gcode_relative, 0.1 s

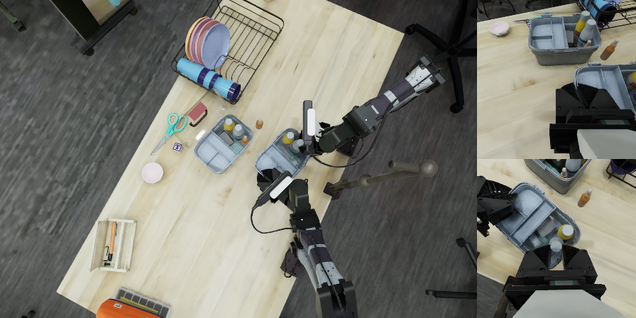R 168 -83 115, 53 24 -82, 43 -90 2, 24. L 245 75 91, 81 -29 -51, -35 -94 -1, 5. Camera 239 257 1244, 9 -16 -98, -90 -45 -1

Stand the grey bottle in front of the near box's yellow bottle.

T1 G91 G1 X-0.6 Y0.3 Z0.0 A0.0 B0.0 C0.0 S0.0
T2 G91 G1 X0.0 Y0.0 Z0.0 A0.0 B0.0 C0.0 S0.0
